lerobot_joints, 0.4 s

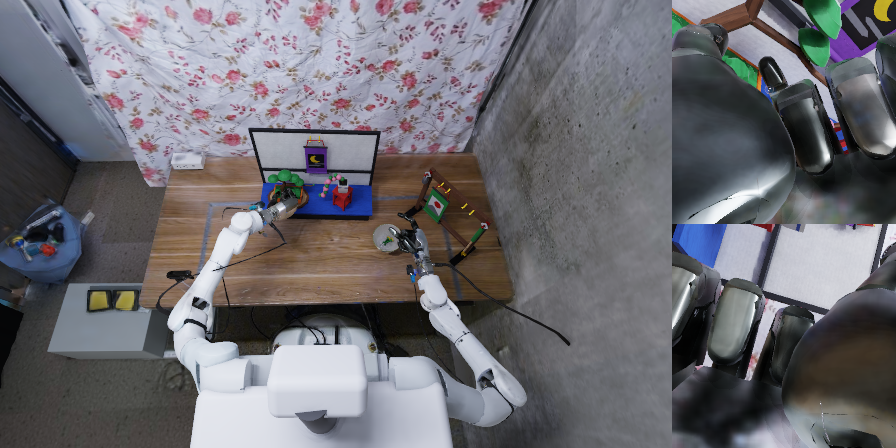R joints -85 -61 -3 -115 56 16 -17, 534 -256 252, 55 80 25, -81 43 39, 81, tips -8 -126 242, -9 -224 241, 9 -149 145, 31 -152 139, 49 -153 126. L joints 25 40 35 -89 151 -21 32, 726 158 174, 96 14 -26, 14 -99 -2, 29, tips -33 152 226, -32 191 224, -17 159 128, 3 162 122, 21 171 111. Camera -80 -21 1379, 48 -2 -88, -2 -100 1
{"right_j1.pos": -84.9, "right_j2.pos": -60.8, "right_j3.pos": -3.1, "right_j4.pos": -115.0, "right_j5.pos": 56.1, "right_j6.pos": 16.4, "right_j7.pos": -17.4, "right_grip.pos": 86, "right_thumb_x.pos": -8.1, "right_thumb_y.pos": -125.9, "right_thumb_z.pos": 241.5, "right_index_x.pos": -9.2, "right_index_y.pos": -223.6, "right_index_z.pos": 241.2, "right_middle_x.pos": 9.1, "right_middle_y.pos": -149.4, "right_middle_z.pos": 144.7, "right_ring_x.pos": 30.7, "right_ring_y.pos": -152.4, "right_ring_z.pos": 138.6, "right_little_x.pos": 49.4, "right_little_y.pos": -153.1, "right_little_z.pos": 126.4, "left_j1.pos": 24.7, "left_j2.pos": 40.3, "left_j3.pos": 34.7, "left_j4.pos": -88.9, "left_j5.pos": 151.1, "left_j6.pos": -21.3, "left_j7.pos": 31.5, "left_grip.pos": 31, "left_thumb_x.pos": -33.3, "left_thumb_y.pos": 151.6, "left_thumb_z.pos": 226.0, "left_index_x.pos": -32.0, "left_index_y.pos": 191.2, "left_index_z.pos": 223.6, "left_middle_x.pos": -17.0, "left_middle_y.pos": 158.5, "left_middle_z.pos": 127.7, "left_ring_x.pos": 3.2, "left_ring_y.pos": 162.0, "left_ring_z.pos": 122.0, "left_little_x.pos": 20.5, "left_little_y.pos": 171.0, "left_little_z.pos": 110.8}

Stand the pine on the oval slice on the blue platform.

{"right_j1.pos": -84.9, "right_j2.pos": -60.8, "right_j3.pos": -3.1, "right_j4.pos": -115.0, "right_j5.pos": 56.1, "right_j6.pos": 16.4, "right_j7.pos": -17.4, "right_grip.pos": 87, "right_thumb_x.pos": -8.0, "right_thumb_y.pos": -126.2, "right_thumb_z.pos": 241.6, "right_index_x.pos": -8.9, "right_index_y.pos": -222.8, "right_index_z.pos": 241.3, "right_middle_x.pos": 9.1, "right_middle_y.pos": -149.4, "right_middle_z.pos": 144.8, "right_ring_x.pos": 30.7, "right_ring_y.pos": -152.4, "right_ring_z.pos": 138.6, "right_little_x.pos": 49.4, "right_little_y.pos": -153.1, "right_little_z.pos": 126.4, "left_j1.pos": 28.8, "left_j2.pos": 43.9, "left_j3.pos": 32.4, "left_j4.pos": -95.8, "left_j5.pos": 149.1, "left_j6.pos": -23.1, "left_j7.pos": 29.8, "left_grip.pos": 74, "left_thumb_x.pos": -40.2, "left_thumb_y.pos": 134.4, "left_thumb_z.pos": 229.3, "left_index_x.pos": -39.9, "left_index_y.pos": 212.8, "left_index_z.pos": 226.8, "left_middle_x.pos": -17.0, "left_middle_y.pos": 158.5, "left_middle_z.pos": 127.8, "left_ring_x.pos": 3.2, "left_ring_y.pos": 162.0, "left_ring_z.pos": 122.0, "left_little_x.pos": 20.5, "left_little_y.pos": 171.0, "left_little_z.pos": 110.8}
